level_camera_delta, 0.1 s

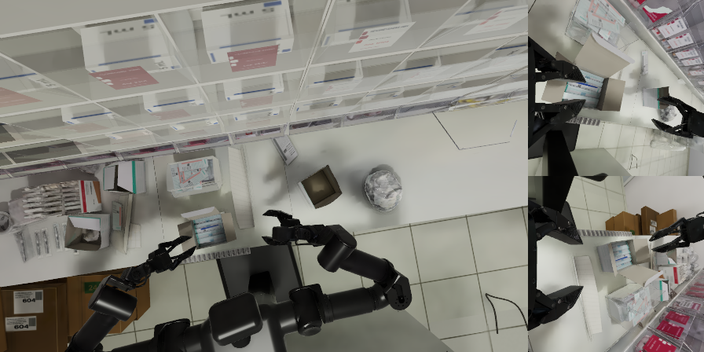R 4 1216 -141, -68 73 3, 4 0 100, 80. L -285 1213 -210, 60 74 30, 45 0 -89, 34. Camera 1439, 0 100 4, 100 0 0

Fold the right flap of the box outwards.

R500500500500500500523 L441492489501498498529
